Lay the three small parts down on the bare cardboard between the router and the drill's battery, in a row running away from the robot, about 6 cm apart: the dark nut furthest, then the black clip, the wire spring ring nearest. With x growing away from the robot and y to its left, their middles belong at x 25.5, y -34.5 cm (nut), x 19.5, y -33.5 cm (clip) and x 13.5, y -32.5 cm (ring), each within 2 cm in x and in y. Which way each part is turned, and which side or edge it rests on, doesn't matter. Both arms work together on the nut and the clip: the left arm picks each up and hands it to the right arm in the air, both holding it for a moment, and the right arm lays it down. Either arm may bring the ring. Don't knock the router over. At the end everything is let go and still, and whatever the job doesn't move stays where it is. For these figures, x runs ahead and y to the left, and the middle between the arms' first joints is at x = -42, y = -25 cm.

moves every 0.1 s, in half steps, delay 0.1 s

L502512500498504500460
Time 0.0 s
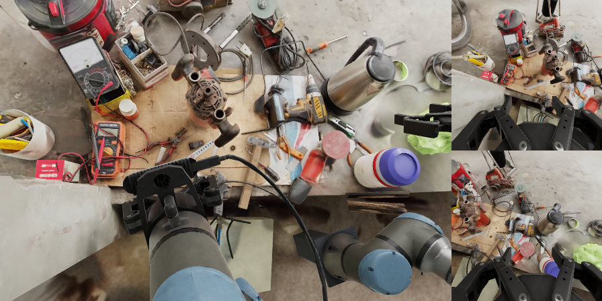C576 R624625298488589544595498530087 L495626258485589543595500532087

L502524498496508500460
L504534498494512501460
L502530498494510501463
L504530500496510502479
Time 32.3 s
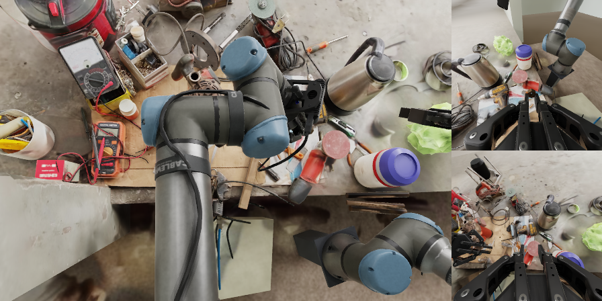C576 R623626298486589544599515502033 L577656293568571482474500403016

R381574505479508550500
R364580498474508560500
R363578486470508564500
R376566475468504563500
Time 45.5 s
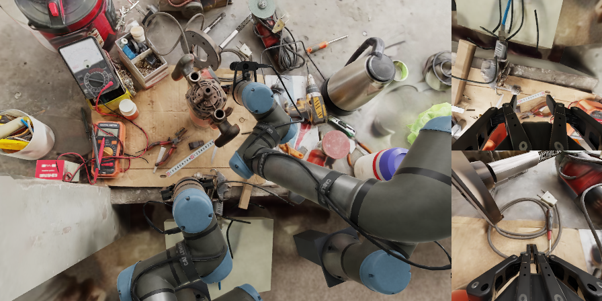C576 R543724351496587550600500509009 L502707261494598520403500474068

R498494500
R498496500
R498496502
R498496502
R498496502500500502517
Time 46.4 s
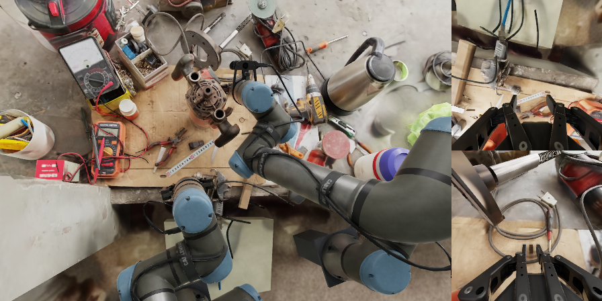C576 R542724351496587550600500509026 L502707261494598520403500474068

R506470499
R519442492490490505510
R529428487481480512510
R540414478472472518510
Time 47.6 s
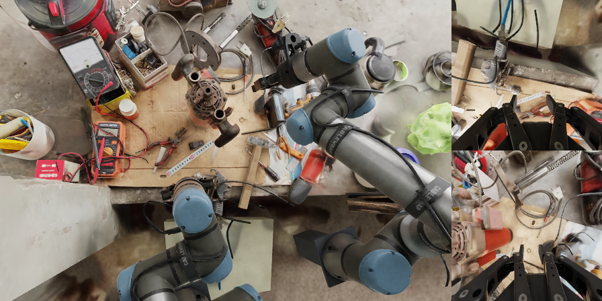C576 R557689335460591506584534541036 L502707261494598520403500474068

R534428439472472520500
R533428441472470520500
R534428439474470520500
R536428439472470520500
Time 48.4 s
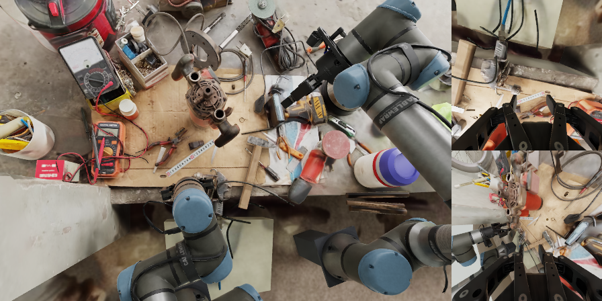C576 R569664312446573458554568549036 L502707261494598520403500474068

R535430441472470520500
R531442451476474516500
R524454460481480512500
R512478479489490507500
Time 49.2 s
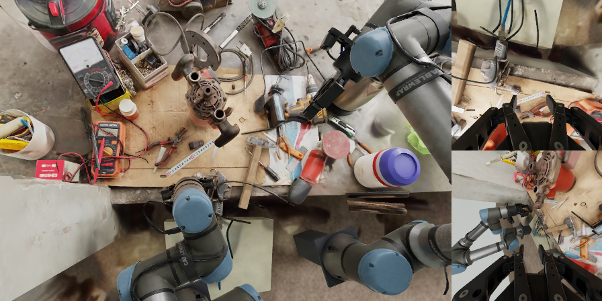C576 R576649300449556435534583544036 L502707261494598520403500474068

hold
L500500504
L499504514504500500500
L495508530508500503500
L496514544512500505500
L497520554515500507500
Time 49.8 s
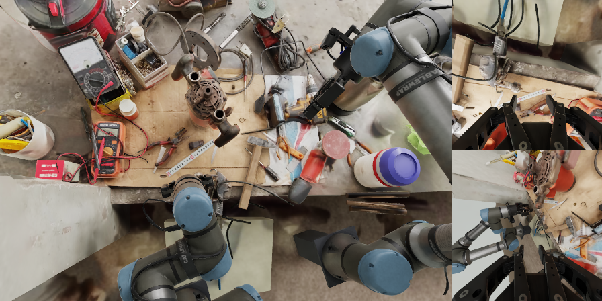C576 R576649300449556435534583544036 L501708264493597523403499474068

L498522562519500508500
L502526566521500508500
L506526569521500508500
L510528567523500508500
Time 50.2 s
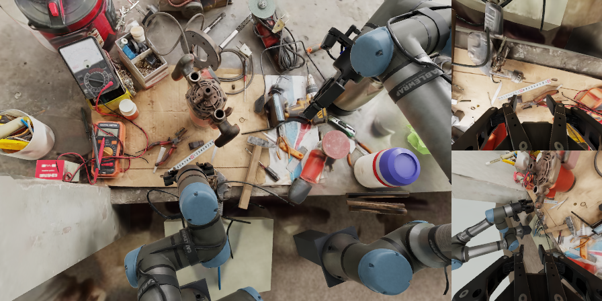C576 R576649300449556435534583544036 L502711276489593534403498474068

L514526564525500508500
L519526558526500506500
L524524550526500504500
L522522540524500504500
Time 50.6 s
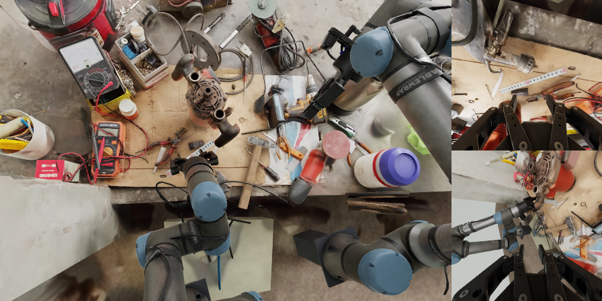C576 R576649300449556435534583544036 L504716287485586549403497474068

L523520532522500504500
L522516524518500504500
L520512518516500501500
L517508512512500501500
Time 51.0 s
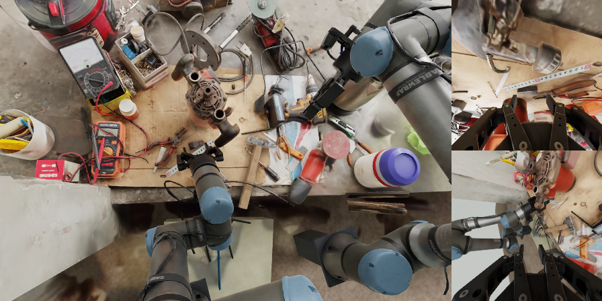C576 R576649300449556435534583544036 L508719293483578560403499474068

L509506507508500501500
L504502504
hold
hold
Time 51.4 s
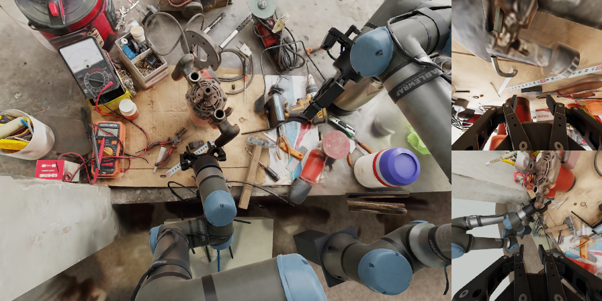C576 R576649300449556435534583544036 L510720294483576563403500474068

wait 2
L500502500
L500504502
L500506504
L498504504
L498504504
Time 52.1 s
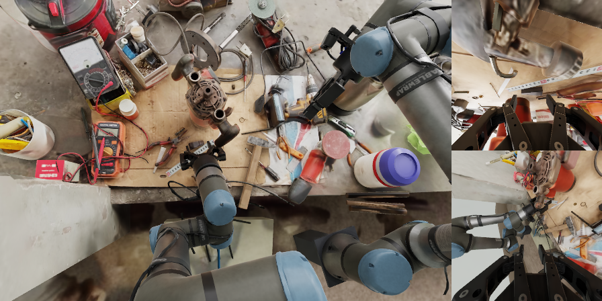C576 R576649300449556435534583544036 L510721295483576563403500474068

L498504504
L500502502
L500502502500502498500
L500502502
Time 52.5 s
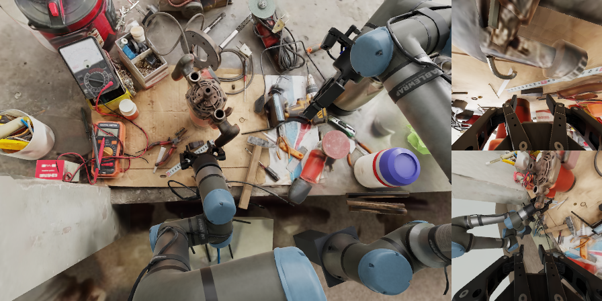C576 R576649300449556435534583544036 L510721295483576563403500474068

L498504504
L498504502
L498504504
L498504504
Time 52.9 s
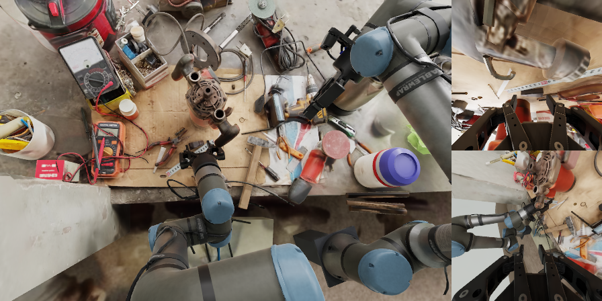C576 R576649300449556435534583544036 L510722295484576563403500475068

L498504504
L498502504
L500502504
L500504504
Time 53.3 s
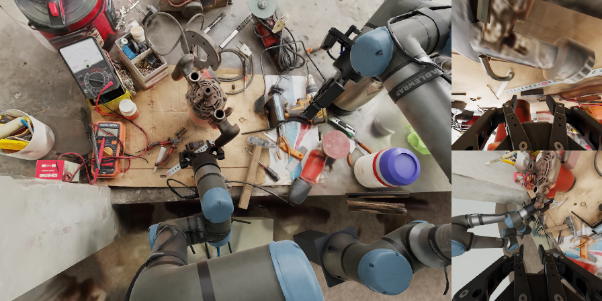C576 R576649300449556435534583544036 L510723296484576563403500475068

L500504504
L498504504
L498504504
hold
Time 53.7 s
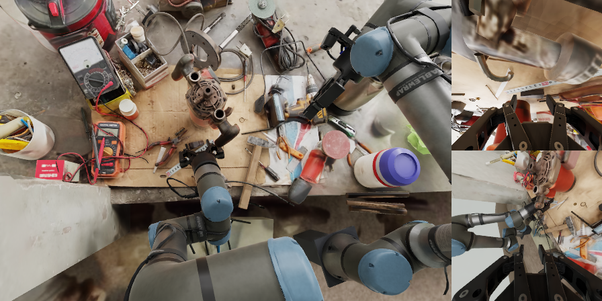C576 R576649300449556435534583544036 L509723297484576563403500475068

L500502502
L500502504
L500504504
L500504504
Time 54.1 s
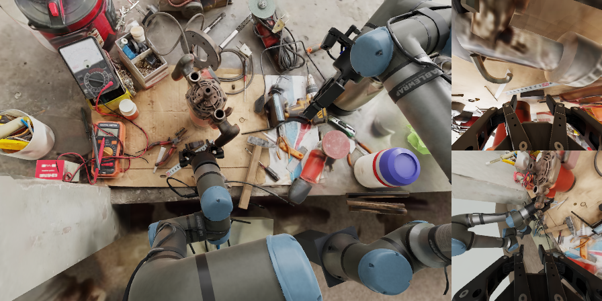C576 R576649300449556435534583544036 L509724297484576563403500475068

L500504504
hold
L500502502
L500502502
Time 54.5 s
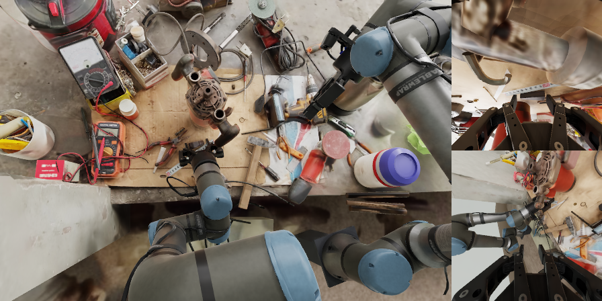C576 R576649300449556435534583544036 L509725298484576563403500475068

hold
hold
hold
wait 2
L500500500500502500460
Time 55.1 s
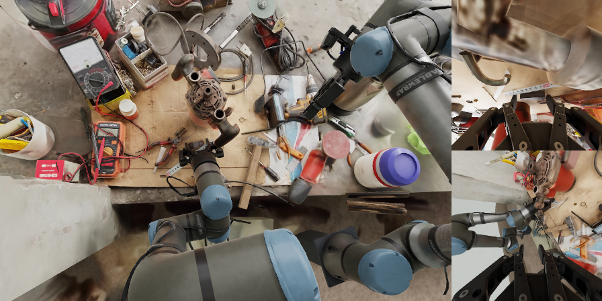C576 R576649300449556435534583544036 L509725298484576563403500475068

L500500500500502500460
L498500500500502500460
L498500500500500500460
L498500500500500500460
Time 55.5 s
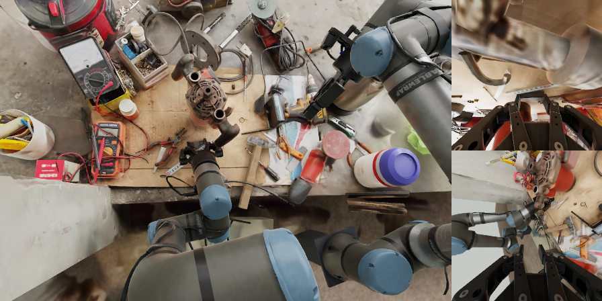C576 R576649300449556435534583544036 L509725298484576564403501476052

L500500500500500500460
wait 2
L500490496
L501480492
L503448466
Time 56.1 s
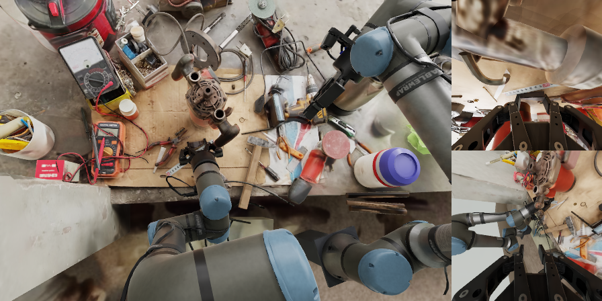C576 R576649300449556435534583544036 L509724297484576563403501475052

L503424442
L517406427504506500490
L530406434508512499490
L555408445516524497490
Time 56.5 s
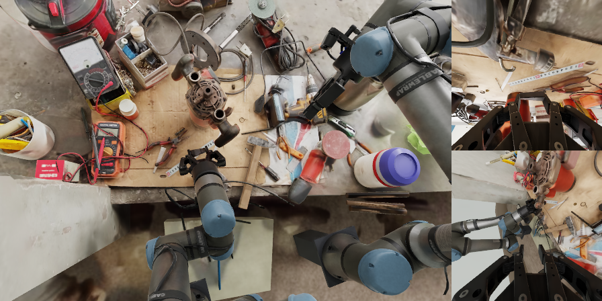C576 R576649300449556435534583544036 L511711288485575564403501477052

L568408454522530496490
L580410461525536494490
L581408465525536494490
L584412478525536494490
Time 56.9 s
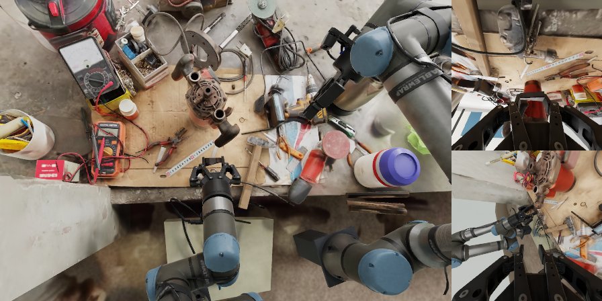C576 R576649300449556435534583544036 L523695279501566575400505496052

L585414490524534496490
L587418512525536494490
L592418524524536496490
L593424543525536494490
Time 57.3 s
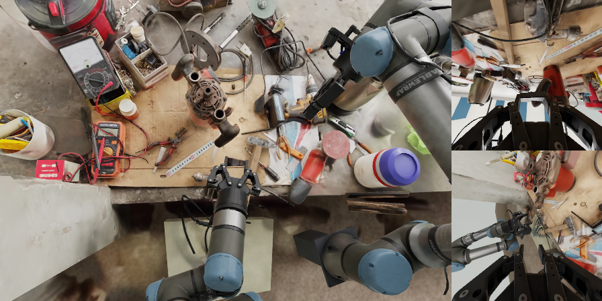C576 R576649300449556435534583544036 L538680278520554582402507519052

L594426549524536496490
L592428552525536494490
L594426553524536496490
L594426553525536494490
